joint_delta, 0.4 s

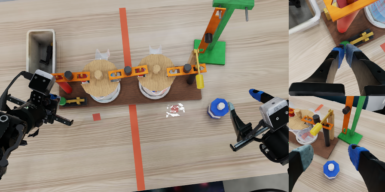R joints -44 43 17 106 33 19 4, 248 -243 192, 87 33 -37, 37 -93 5, 48. L joints -32 -48 61 73 -56 -7 27, 343 180 72, 49 -31 -82, -52 -85 1, 0. Camera 132 -15 817, 24 -4 -97, -15 -99 0

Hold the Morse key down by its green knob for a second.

R492526522480545544489503 L501501500500502497493500
